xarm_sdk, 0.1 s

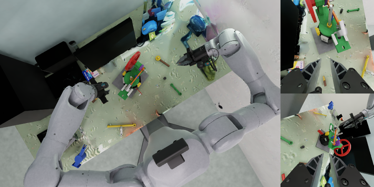R 315 -270 248, 17 81 -57, 59 38 71, 14. L 395 128 193, 1 -38 -93, -100 -3 0, 21. Camera 247 5 1154, 4 -2 -100, -50 -87 0
right.set_servo_cartesian([315.0, -270.2, 248.3, 128.6, -24.2, 150.2])
right.set_gripper_position(140)
left.set_servo_cartesian([394.6, 127.7, 192.7, 179.9, -22.3, -88.3])
left.set_gripper_position(214)

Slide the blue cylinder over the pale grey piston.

right.set_servo_cartesian([315.0, -270.1, 248.3, 128.5, -24.2, 150.2])
right.set_gripper_position(131)
left.set_servo_cartesian([378.9, 191.6, 169.2, 179.0, -23.0, -81.9])
left.set_gripper_position(223)
